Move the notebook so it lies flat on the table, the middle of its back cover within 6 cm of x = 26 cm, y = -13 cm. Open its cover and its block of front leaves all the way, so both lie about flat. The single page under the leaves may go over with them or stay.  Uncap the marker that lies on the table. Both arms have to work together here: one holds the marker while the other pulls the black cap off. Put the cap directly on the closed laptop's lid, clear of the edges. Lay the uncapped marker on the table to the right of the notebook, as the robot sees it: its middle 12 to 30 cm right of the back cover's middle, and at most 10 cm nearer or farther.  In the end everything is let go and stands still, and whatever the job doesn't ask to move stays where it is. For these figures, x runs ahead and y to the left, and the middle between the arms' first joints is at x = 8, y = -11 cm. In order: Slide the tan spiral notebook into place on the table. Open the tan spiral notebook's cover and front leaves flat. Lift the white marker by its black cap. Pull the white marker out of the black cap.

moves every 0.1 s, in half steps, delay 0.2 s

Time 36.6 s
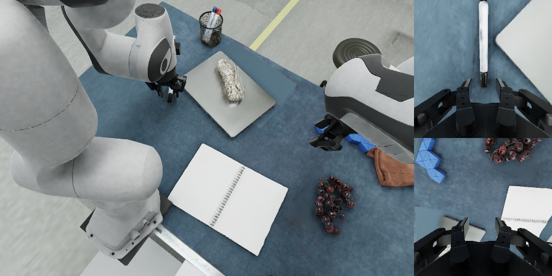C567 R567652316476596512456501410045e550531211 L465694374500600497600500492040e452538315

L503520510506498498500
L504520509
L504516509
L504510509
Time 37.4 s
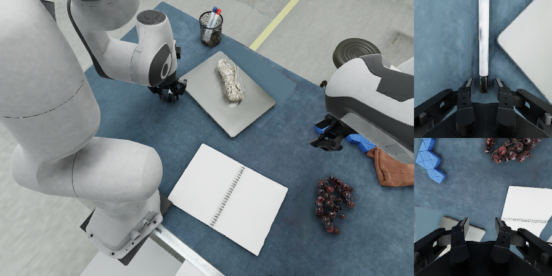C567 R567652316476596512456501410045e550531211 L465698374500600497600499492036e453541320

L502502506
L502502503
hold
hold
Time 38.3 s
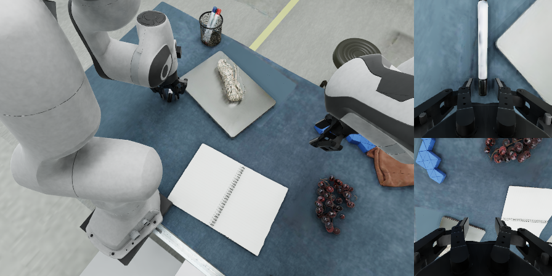C567 R567652316476596512456501410045e550531211 L465699376501600500600499493036e453541320

L499498498500500500466
L499498498500500500476
L499498498500500500485
L499500498500500500485
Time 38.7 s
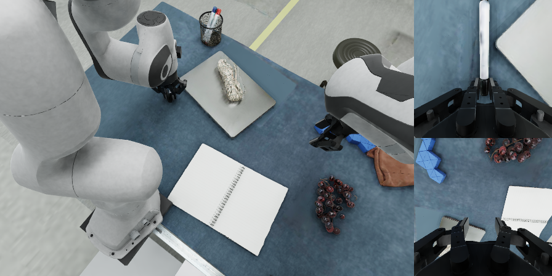C567 R567652316476596512456501410045e550531211 L466699376501600500600499492015e453541320

L499500498500500500485
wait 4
L499478498
L499456498
L499434498502514499490
L499416496500528497490
L503406490501540494490
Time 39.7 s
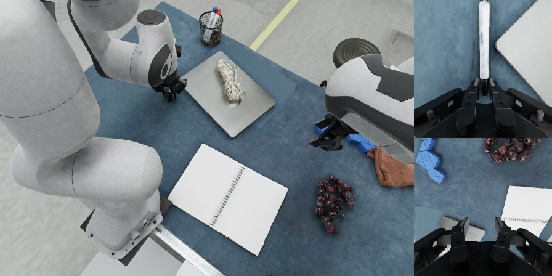C567 R567652316476596512456501410045e550531211 L466697376501600500600499492015e453540318

L504402485503546493490
L516412474503550493490
L528424463501552492490
L539442455501552492490
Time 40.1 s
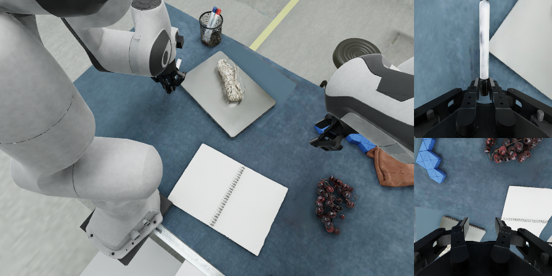C567 R567652316476596512456501410045e550531211 L467686378503600502596497474015e452536307

L548456454501554492490
L557466449501554492490
L563474448501554492490
L568478444501554492490
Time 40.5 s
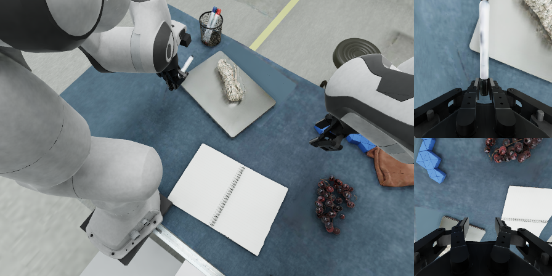C567 R567652316476596512456501410045e550531211 L472679374507600503586495450015e452533296

L571480442501554492490
L574480442503554490490
L574480442503554490490
L574480442503552490490
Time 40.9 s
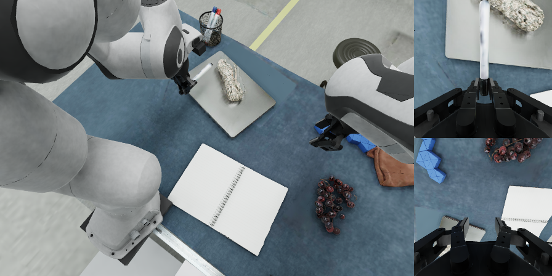C567 R567652316476596512456501410045e550531211 L481677368511599502570494429015e452532290

L574482442501552492490
L574482442500554490490
L574482442500554490490
L574482442502554489490
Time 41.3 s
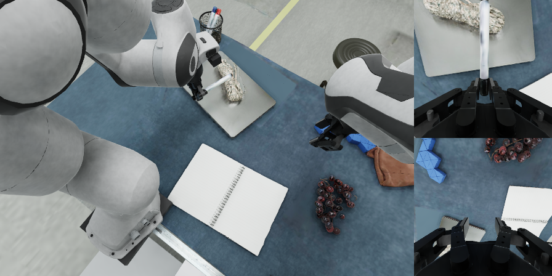C567 R567652316476596512456501410045e550531211 L492675361515599501549494413015e452532286

L573484443502554489490
L571484442500554490490
L571484442500554490490
L575482444500554490490
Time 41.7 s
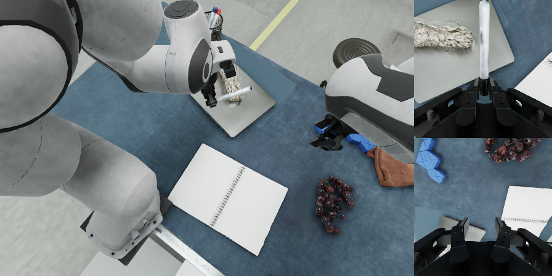C567 R567652316476596512456501410045e550531211 L503674354519598499524494403015e451532284

L578482444500554490490
R485504510 L582480446500554490490
R476506517 L580482450500552490490
R474508519 L561484461499538491490
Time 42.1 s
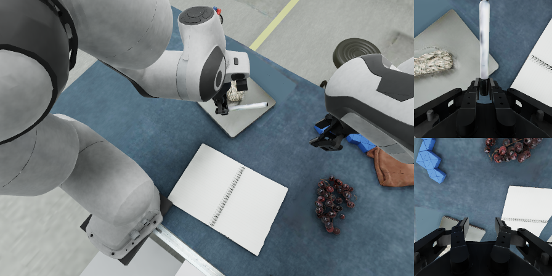C567 R567652316476596512456501410045e550531211 L513673347521598496497496400015e451532283

R469510525 L554488466497534492490
R468510528 L550490470497530492490
R469510529 L548492471497528492490
R471510528 L546494472497526495490
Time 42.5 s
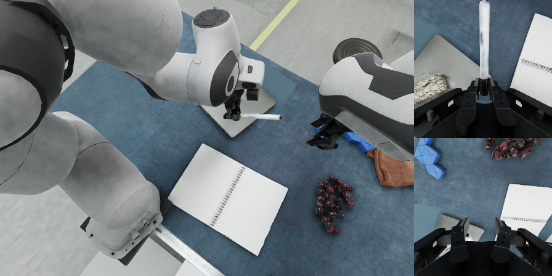C567 R564652317476596511459500409045e550531212 L521671342522597493478499403015e452532283

R480510524500506500500 L537496476495520496490
R482510523502506499500 L532498480495516496490
R483508524503508500500 L530498484495514496490
R480508527503508500500 L532498482495514496490
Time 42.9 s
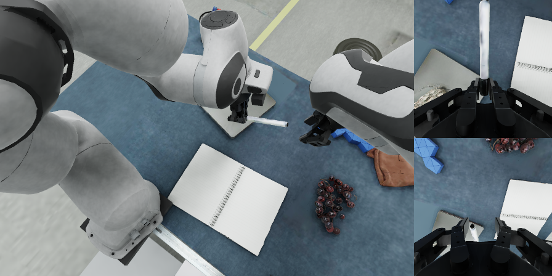C567 R560653319475596510460499408045e550532214 L525670339523597492467500406015e452532283

R477508526503508500500 L533498481495514496490
R477510526502508499500 L532498480495516496490
R480510524503508498500 L530498481495514496490
R486508522503508498500 L526498484493510497490
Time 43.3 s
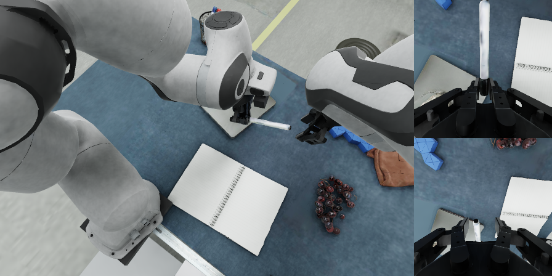C567 R558653321474596510460499408045e550532216 L527670338523597492462501408015e452532283

R491508519503508498500 L521498488493506497490
R493506515502508499500 L517498490493504497490
R495504513502508499500 L516498488493504497490
R495504513502508499500 L516498488493504497490
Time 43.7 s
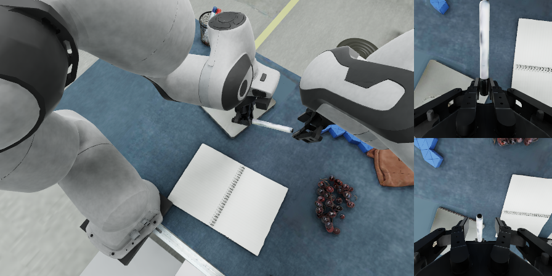C567 R557654322475596510460499408045e550532217 L529669337523597491459501409015e453532283

R494504512503506500500 L514500492494504499490
R496504508 L509500496
R498502504 L504500499
hold
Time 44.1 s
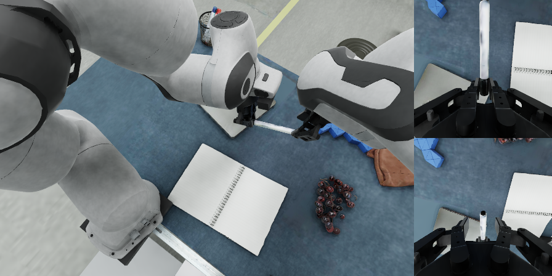C567 R557654323475596511457500409045e550532218 L531669336524596488457500410015e453532284

L497500502
L495500503
L497500502
hold
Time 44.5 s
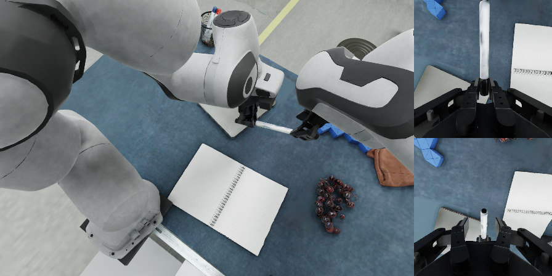C567 R556655324475596512457500410045e550532218 L531669336524596487457499410015e454532284

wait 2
R496516501
R492532503
R488548504
R485560503
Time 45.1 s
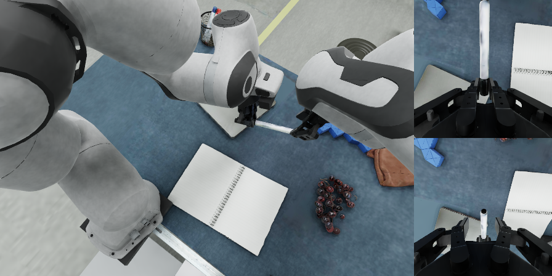C567 R556655324475596512456500410045e550532219 L531669336524596487457499410015e454532284

R487554499
R492544499
R496534498500496497492
R496526498502496499492
